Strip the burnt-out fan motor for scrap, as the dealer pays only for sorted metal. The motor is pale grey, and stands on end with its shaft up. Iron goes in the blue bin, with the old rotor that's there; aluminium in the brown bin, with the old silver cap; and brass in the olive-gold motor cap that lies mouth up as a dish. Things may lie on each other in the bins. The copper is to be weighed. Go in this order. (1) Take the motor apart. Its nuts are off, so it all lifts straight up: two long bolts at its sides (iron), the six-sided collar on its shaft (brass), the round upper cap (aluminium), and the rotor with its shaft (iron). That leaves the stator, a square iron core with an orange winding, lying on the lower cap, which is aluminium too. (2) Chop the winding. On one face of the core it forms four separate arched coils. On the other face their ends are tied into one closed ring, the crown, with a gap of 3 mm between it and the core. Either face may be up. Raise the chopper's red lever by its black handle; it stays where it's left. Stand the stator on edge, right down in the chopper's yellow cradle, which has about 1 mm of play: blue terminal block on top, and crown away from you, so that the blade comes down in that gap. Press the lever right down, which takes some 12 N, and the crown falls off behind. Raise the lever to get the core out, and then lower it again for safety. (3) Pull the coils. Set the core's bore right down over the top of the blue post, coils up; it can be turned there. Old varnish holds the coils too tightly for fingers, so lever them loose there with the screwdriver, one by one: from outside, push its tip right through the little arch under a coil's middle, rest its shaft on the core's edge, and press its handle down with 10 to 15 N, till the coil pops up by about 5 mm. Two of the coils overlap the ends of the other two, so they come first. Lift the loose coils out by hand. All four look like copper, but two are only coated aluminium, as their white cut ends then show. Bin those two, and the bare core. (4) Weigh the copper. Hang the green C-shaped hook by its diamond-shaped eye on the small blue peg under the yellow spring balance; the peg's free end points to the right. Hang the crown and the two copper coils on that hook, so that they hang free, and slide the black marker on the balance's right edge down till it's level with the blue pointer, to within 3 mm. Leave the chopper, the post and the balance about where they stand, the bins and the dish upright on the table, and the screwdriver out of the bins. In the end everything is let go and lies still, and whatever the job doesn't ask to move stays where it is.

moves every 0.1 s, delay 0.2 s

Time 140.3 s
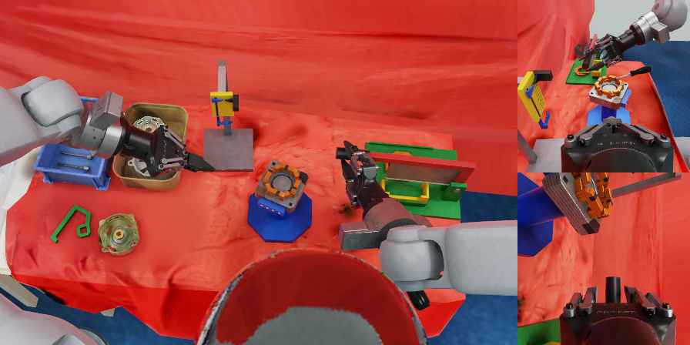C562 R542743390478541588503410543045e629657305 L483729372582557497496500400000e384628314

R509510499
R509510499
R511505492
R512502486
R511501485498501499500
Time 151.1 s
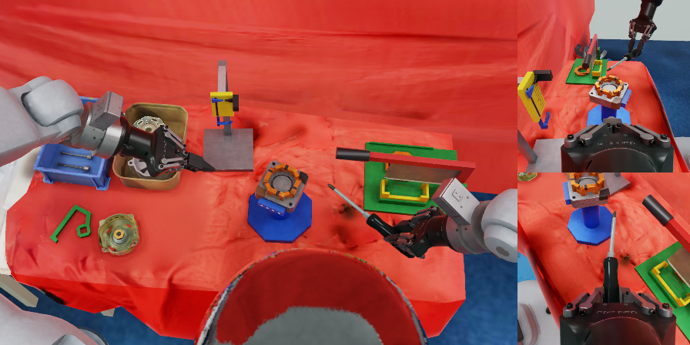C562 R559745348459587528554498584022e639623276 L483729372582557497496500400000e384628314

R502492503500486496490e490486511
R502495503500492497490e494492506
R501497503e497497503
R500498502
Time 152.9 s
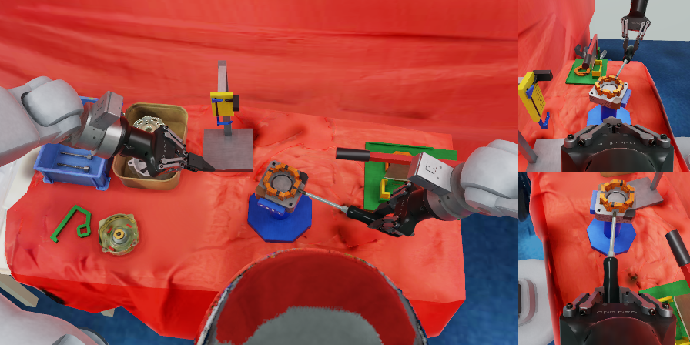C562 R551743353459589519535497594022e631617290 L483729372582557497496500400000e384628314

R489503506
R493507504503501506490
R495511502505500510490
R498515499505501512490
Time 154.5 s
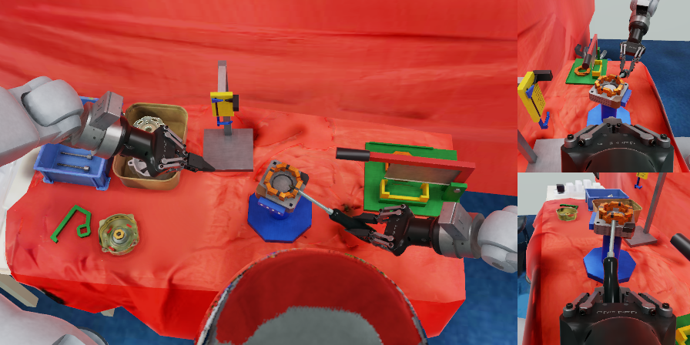C562 R543756356424555535537493593022e639644289 L483729372582557497496500400000e384628314

R498509502501500504490
R499510501501500504490
R501509500
R502508499
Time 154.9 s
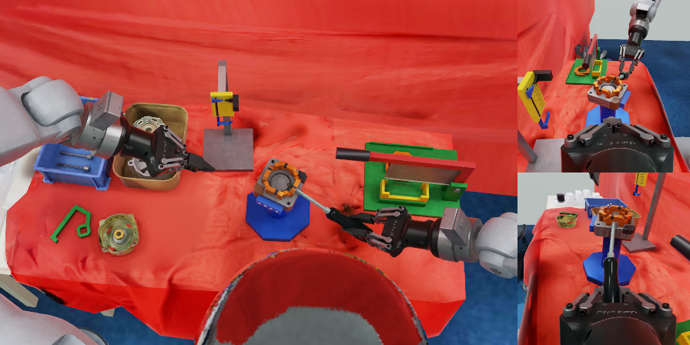C562 R541756357420548536537492592022e638647291 L483729372582557497496500400000e384628314

R503508499
R503508499
R503508499
R503508499
R503508499
R503508499
R503508499
R503508498
R503508498
R503508499
R503508499
R502510499500501500490
R500512500501501502490
R499513500501501503490
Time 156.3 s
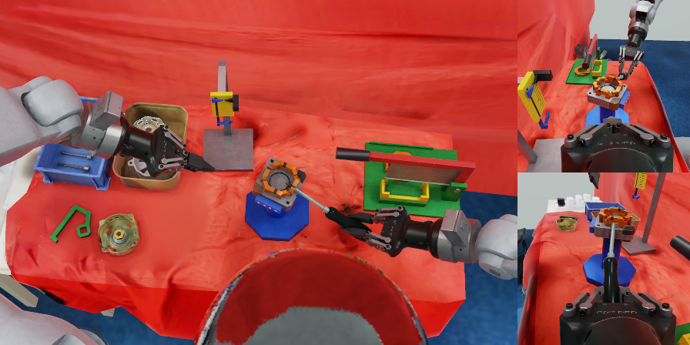C562 R540756358419546537537492592022e638649292 L483729372582557497496500400000e384628314

R501513500500501502490
R503512498e502513496
R504512498e503509495
R504512497
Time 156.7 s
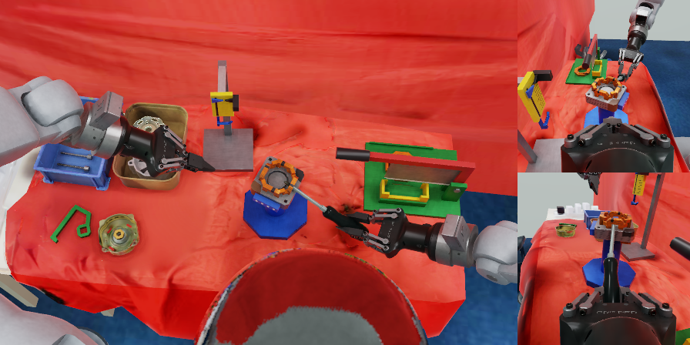C562 R539757359417540538538491592022e638652292 L483729372582557497496500400000e384628314

R504512497
R505512497
R505512497
R505512497
R505512497
R505512497
R505512497
R505512497
R505512497
R505512497
R503514498499500500490
R502515498500500502490
R501517499500501502490
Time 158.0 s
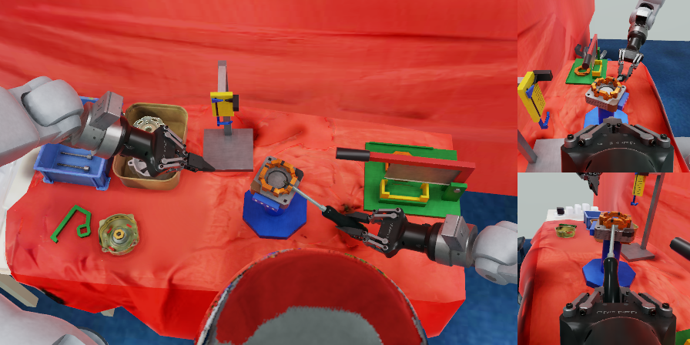C562 R539757359416539538538491592022e638655291 L483729372582557497496500400000e384628314

R501517498500501501490e501521494
R503517498e502516493
R505516496498501498490
R506516496497501497490
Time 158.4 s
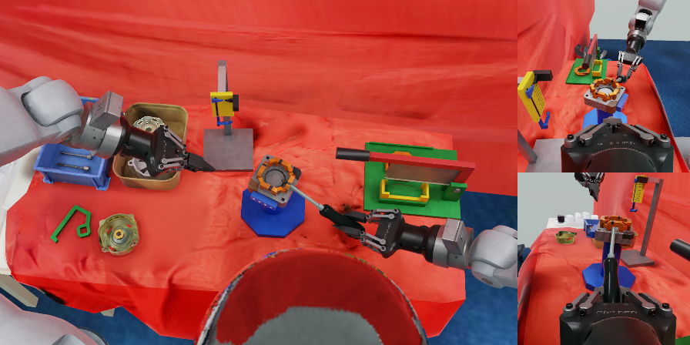C562 R537757360414533540538490592022e638659291 L483729372582557497496500400000e384628314

R506516496497501497490
R506516495497501497490
R506516495497501497490
R506516496497501497490
R506516496497501497490
R506516495497501497490
R506516495497501497490
R506516496497501497490
R506516496497501497490
R506516495497501497490
R508515494497501497490
R510514492497501497490
R511513491497501497490
R512513490497501497490e507507484
R513514489497500497490e508508481
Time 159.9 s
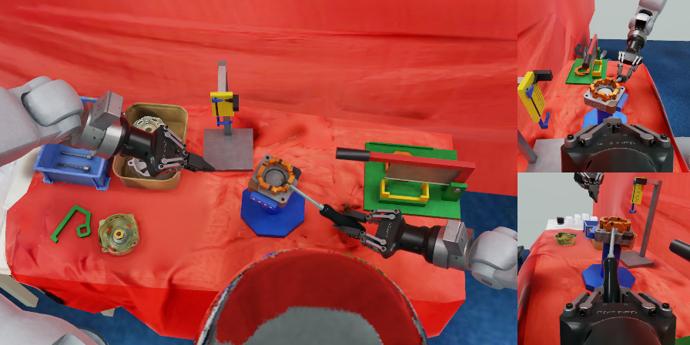C562 R538757359414532540539490592022e639660289 L483729372582557497496500400000e384628314

R514514489497501497490
R513513489497501496490
R512511489497501497490
R511508490497500497490
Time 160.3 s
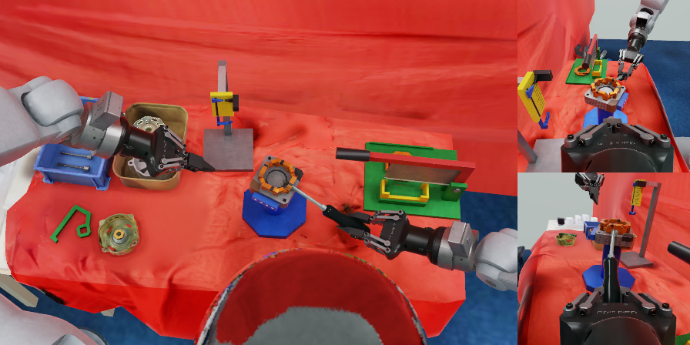C562 R540756358414533540539490591022e641661284 L483729372582557497496500400000e384628314

R511506490497500497490e506502484
R508507492498500498490e505504486
R506508493
R504509494
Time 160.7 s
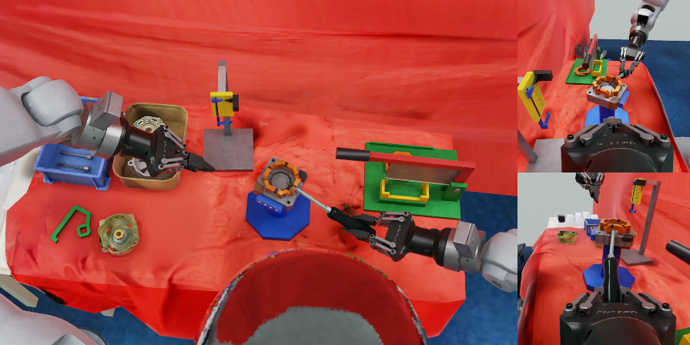C562 R542755357415535540539490592022e643660281 L483729372582557497496500400000e384628314

R504509494
R505509494
R505509494
R504509494
R504509494
R505509494
R505509494
R504509494
R504509494
R505509494
R504509495496501494490
R504509495494501489490
R503507495494501486490
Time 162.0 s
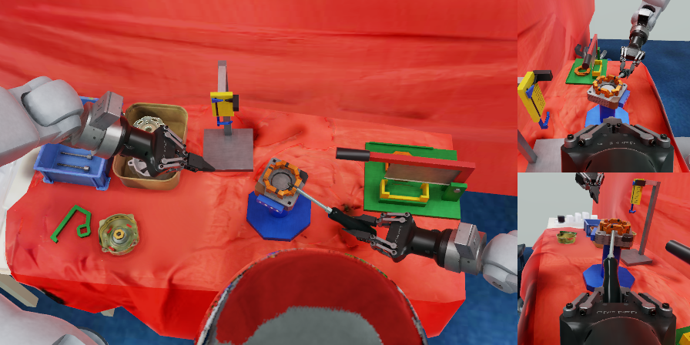C562 R542755357416537540539491591022e643660280 L483729372582557497496500400000e384628314

R501505496494501487490
R500503496494501488490
R499501496494500488490
R500495496494500490490
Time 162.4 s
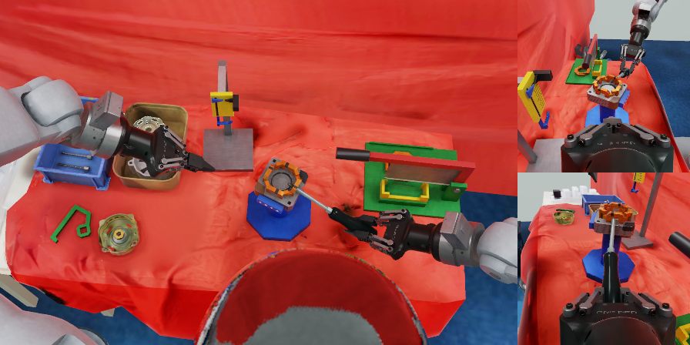C562 R543757356426556538540491591022e644655278 L483729372582557497496500400000e384628314

R500490496495500491490
R500487496495499492490
R501486496495499492490
R499491498498499495490
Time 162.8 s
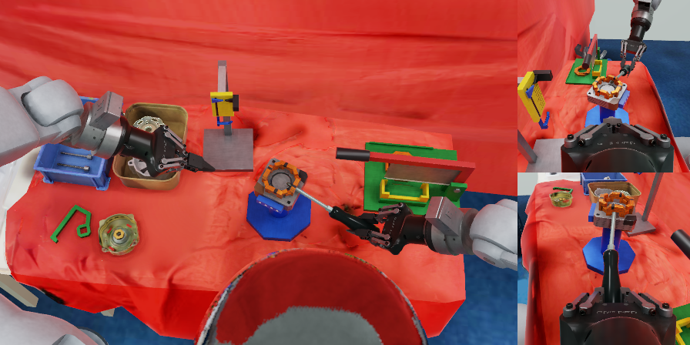C562 R544755355436569533539493592022e644650278 L483729372582557497496500400000e384628314

R497495499
R496497499
R497497500
R497497500
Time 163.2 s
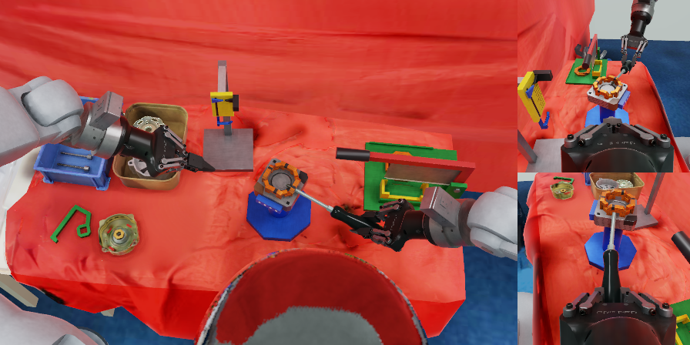C562 R545753355439573531538493592022e644647278 L483729372582557497496500400000e385627316

R497497500
R497498500
R497498500
R497498500
R497498500
R497498500
R497498500
R498498500
R498498500
R499499500
R499499500
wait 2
R504497498499500499490 L511499504502505506500
R508495497498500497490 L522498507505509513500
R511495497497500495490 L529494510507511515500
R513496497497500494490 L528495508505512514500
R515495495496501494490 L527497508505512514500
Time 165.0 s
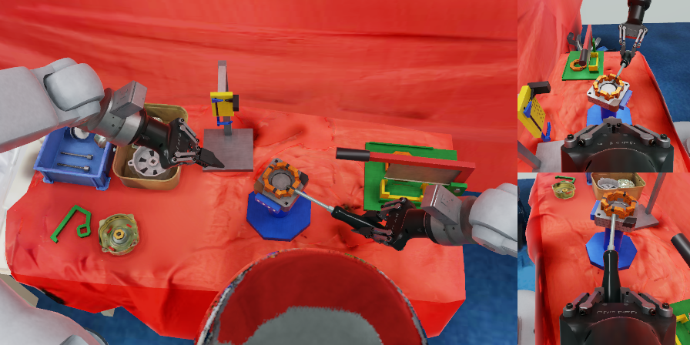C562 R546751354441575529537493593022e644646277 L490729374571569492485504401000e394621322

R518494493496501493490 L525497511506511515500
R518492489496503492490 L525497509506511515500
R517491486496505492490 L526495511506511515500
R514490481496508493490 L526500511506510515500
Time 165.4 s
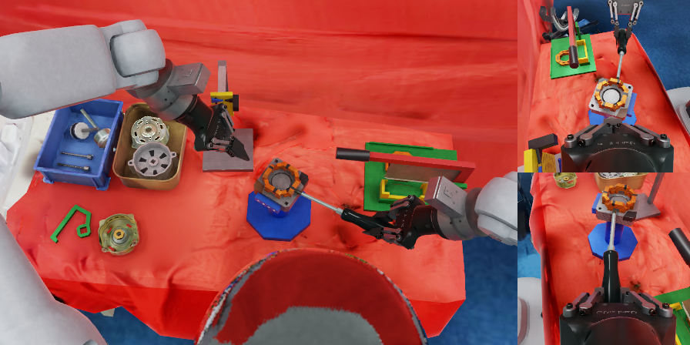C562 R552747351449582525537494593022e645643273 L501728377553584486467505406000e414612332

R514490478496510493490 L526503512506510514500
R508494484497506496490e501490489 L525512510505511514500
R503499495e498487500 L525518511505511515500
R505503500 L518520508504507510500
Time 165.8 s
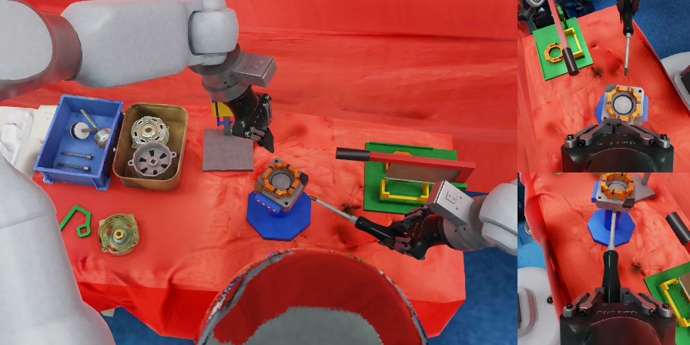C562 R555743344458587526546496589022e646641267 L511730381530594487451504413000e435608338

R505503499 L511519507503503505500e516518511
R504503500 L501520505e500521511
R504503500e497488505 L503519500
R504503500e496485506 L496515501
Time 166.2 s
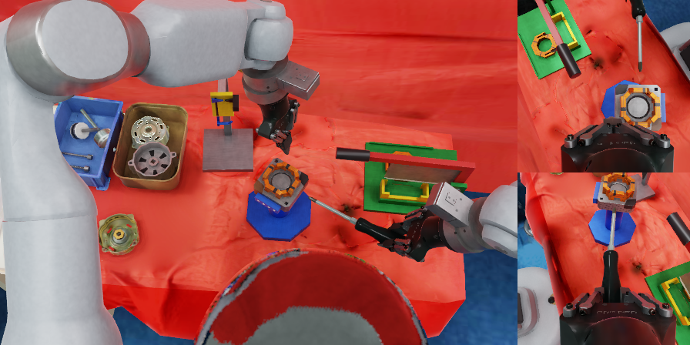C562 R556743344458587526546495589022e646638268 L517739383519598489445501417000e447612342

R507503500 L492511501
R506503500 L487506501e484509503
R505503500 L484503499e480508502
R505503500e496488505 L484501496
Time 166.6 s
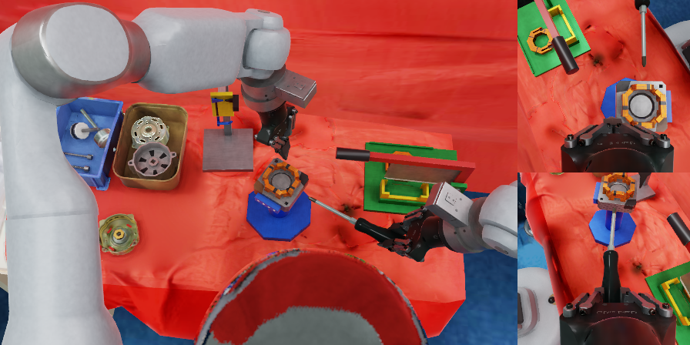C562 R556743344458587526546495589022e645634269 L514743384519598489445502417000e445615344

R505503500e495485506 L484501493
R505502501 L484501491
R504502501 L484502489
R503502501 L486501486
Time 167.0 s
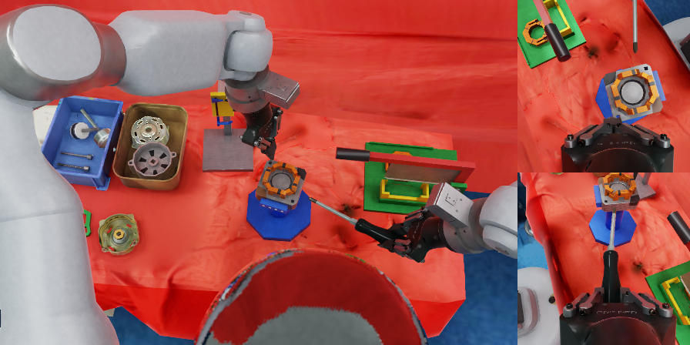C562 R556743343458587526546496589022e644631271 L507743383520597490445502416000e438616343

R503502501e495488505 L487501484
R503502500e494485507 L490501482
R506502500 L492502480
R504502500 L495501481
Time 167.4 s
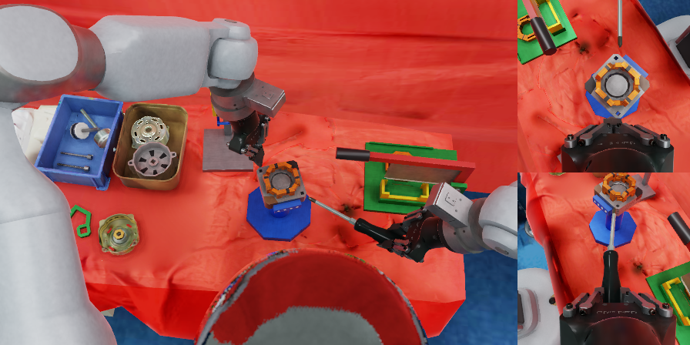C562 R556743343458587526546496589022e643629272 L502743379520598490446502416000e433614341

R503502501 L498501482
R503502500e496490505 L499500485
R503502500e495488506 L500500487
R505502501 L501495496
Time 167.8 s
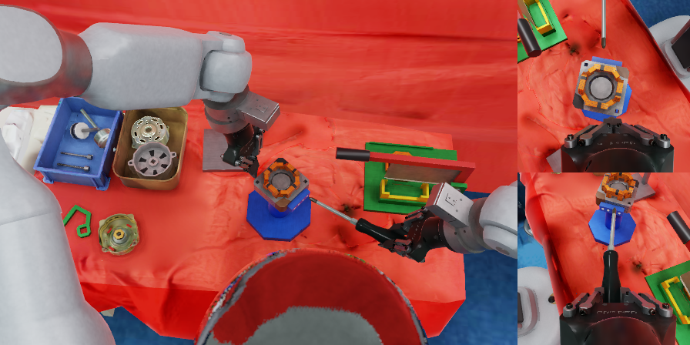C562 R556743343458587526546496589022e642627273 L500744373519598489445502416000e431612340

R504502501 L501491504
R503501501 L502484506
R503501501 L502482505
R503502501e495491505 L502483502
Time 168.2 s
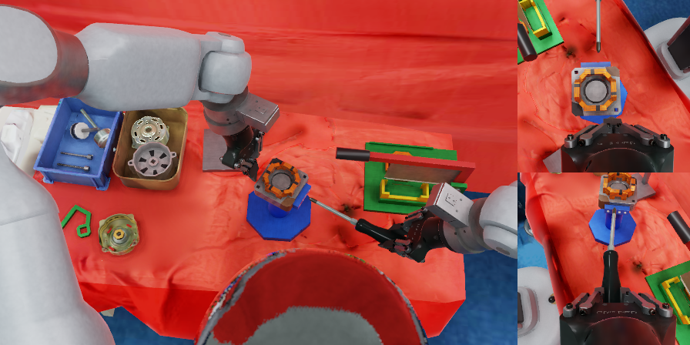C562 R556743343458587526546496589022e640624274 L500740373519597488445501417000e430610338

R503502500e495489505 L500487502
R505502500 L500489501
R504502500 L500491500
R503502500 L500493500
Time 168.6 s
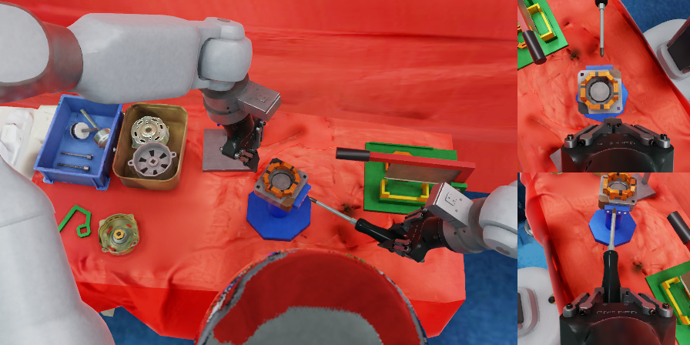C562 R556743343458587526546496589022e639622275 L501735373519597489445501417000e429608337

R503501500 L500494500
R503501500e497494503 L500494500
R502501501e496493504 L501494500
R503502501 L501494500
